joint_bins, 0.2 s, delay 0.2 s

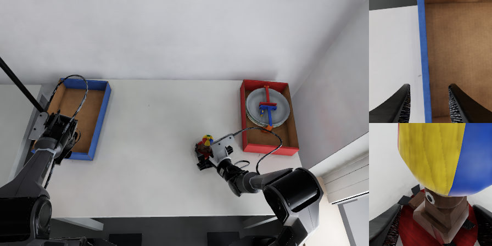R joints 26 110 -28 -4 -43 2, 343 -106 17, 71 44 -55, 52 -86 -2, 71. L joints 2 90 -60 22 56 -93, 305 377 100, 9 35 -93, 99 -11 5, 40. Camera -3 1 850, 48 -3 -87, 1 -100 3

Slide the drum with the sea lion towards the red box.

131 128 139 134 117 126 82 128 128 128 128 128 127 109
